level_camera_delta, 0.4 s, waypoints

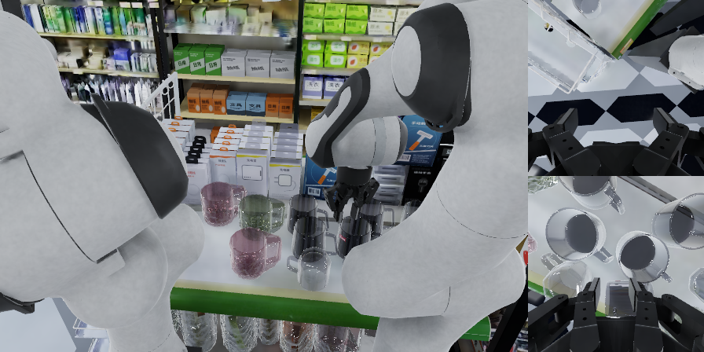R 194 683 814, -3 100 1, 94 2 33, 33. L -427 432 697, 0 100 0, 55 0 -83, 85. Camera 838, 0 58 82, 100 0 0

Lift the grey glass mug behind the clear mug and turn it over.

R423500535498563502500 L500500500
